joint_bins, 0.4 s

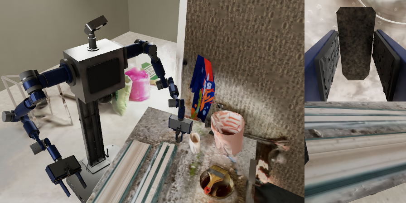R joints -138 72 108 -128 32 18 -23, 436 -396 169, 91 0 -42, 12 -96 25, 86. L joints -93 -68 126 -102 -20 91 30, 410 379 27, -1 -1 -100, -92 -38 1, 29. Torso joints 675. Base. Head 25 50. Camera 1332 -676 1290, -62 54 -56, 66 75 0

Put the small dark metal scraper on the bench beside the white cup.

128 128 128 128 128 128 128 255 126 128 127 136 128 123 131 67 128 128 128 128 128 128
